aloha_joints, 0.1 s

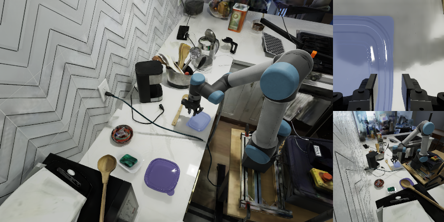R joints -204 -79 127 -138 -90 -102, 460 -56 61, 0 0 -100, 98 -21 0, 25. Camera 314 770 1093, 23 -59 -78, -93 -37 1
[-3.557, -1.381, 2.217, -2.410, -1.570, -1.773, 0.29]

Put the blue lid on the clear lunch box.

[-3.565, -1.383, 2.220, -2.412, -1.569, -1.775, 0.29]
